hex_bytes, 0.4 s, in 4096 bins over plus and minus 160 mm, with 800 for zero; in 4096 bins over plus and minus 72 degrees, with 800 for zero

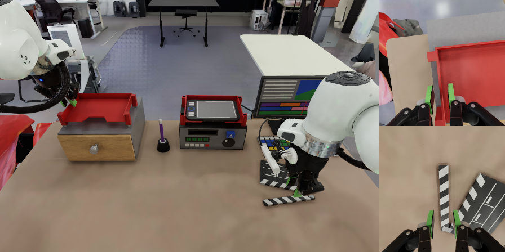R 300 533 386, 0 100 0, -15 0 99, 34. L -411 409 644, -1 94 33, 100 0 1, 26. Camera 598, 0 62 78, 100 0 0

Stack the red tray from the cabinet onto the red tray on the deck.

8008008008008008009B87D57FE88C7FB80C809FFC
